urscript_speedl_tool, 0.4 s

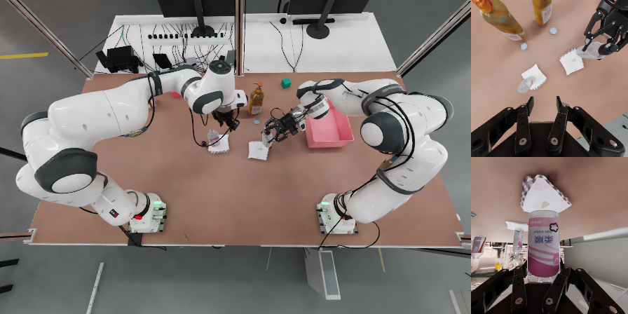R 156 877 452, -81 34 -47, 51 1 -86, 65. L -55 752 444, 0 100 0, 83 0 -56, 55. Camera 1051, -1 93 36, 100 1 0

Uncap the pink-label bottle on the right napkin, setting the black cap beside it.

speedl(in_tool([0.029, -0.021, 0.096, 0.00, -0.26, -0.01]), a=5) # right
rq_move(182) # right
speedl(in_tool([0.051, 0.075, 0.029, 0.00, 0.00, 0.00]), a=5) # left
rq_move(97) # left
